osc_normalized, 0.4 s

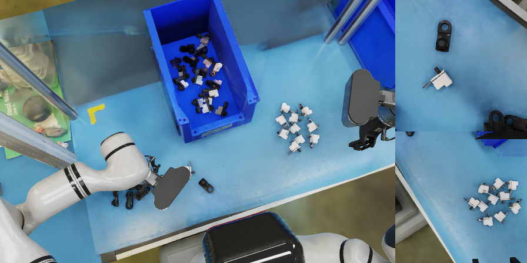R 216 -348 192, 0 0 -100, 86 -51 0, 46. L 283 140 30, 1 0 -100, -59 81 0, 19. Camera 134 53 908, 26 -8 -96, -30 -95 0

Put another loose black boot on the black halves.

[0.000, 0.000, 0.000, 0.000, 0.000, 0.000, -0.47, 0.000, 0.000, -0.007, -0.009, 0.008, -0.002, 0.03]
